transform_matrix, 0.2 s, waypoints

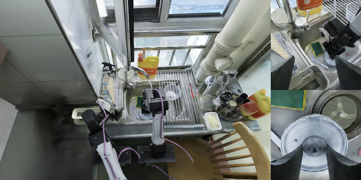R 320 -105 -144, 31 1 -95, -1 -100 -1, 40. L 232 91 209, 81 -57 -14, -58 -82 1, 69. Camera -114 -4 982, 50 -2 -87, -4 -100 0
right matrix: 0.952 -0.009 0.307 0.320 -0.013 -1.000 0.010 -0.105 0.307 -0.013 -0.952 -0.144; gripper: 0.040
left matrix: 0.124 -0.577 0.807 0.232 -0.071 -0.817 -0.573 0.091 0.990 0.013 -0.143 0.209; gripper: 0.069

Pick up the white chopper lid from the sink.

right matrix: 0.952 -0.010 0.305 0.320 -0.014 -1.000 0.010 -0.105 0.305 -0.014 -0.952 -0.084; gripper: 0.028
left matrix: 0.151 -0.512 0.845 0.230 -0.001 -0.855 -0.518 0.073 0.988 0.078 -0.130 0.213; gripper: 0.070
